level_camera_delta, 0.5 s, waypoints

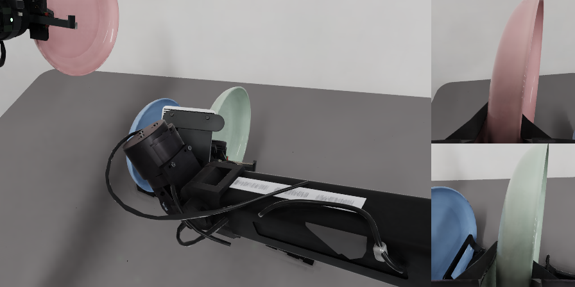R -17 423 414, 11 42 90, 99 3 -14, 10. L -274 255 539, 10 41 91, 99 8 -15, 10. Camera 632, 0 71 70, 100 0 0

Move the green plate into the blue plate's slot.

R530436482500500500490 L500500500500500501490
